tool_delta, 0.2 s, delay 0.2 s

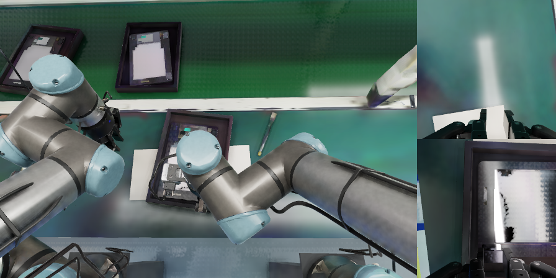R -35 719 161, -1 100 1, 12 -1 99, 28. L -279 671 286, 0 100 0, 18 0 98, 26. Camera 779, -3 91 40, 100 4 0

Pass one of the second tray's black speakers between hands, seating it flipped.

R500499514500500500472 L500500500500500500501
